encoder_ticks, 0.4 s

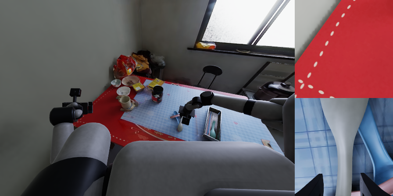R joints -39 56 -59 -98 -48 -30 -59, 429 -211 47, 0 0 -100, 38 92 0, 28. L joints 28 28 51 -147 21 74 -16, 410 468 200, 70 33 -63, 25 -94 -22, 89. Torso joints 650. Base. Camera 61 59 627, 71 1 -71, 1 -100 0
1605,2690,1373,932,1497,1701,1372,28,2371,2368,2623,380,2286,2885,1869,89,650,0,0,2048

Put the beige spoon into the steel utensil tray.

1612,2683,1377,944,1482,1708,1378,28,2371,2368,2623,380,2286,2885,1869,89,650,0,0,2048
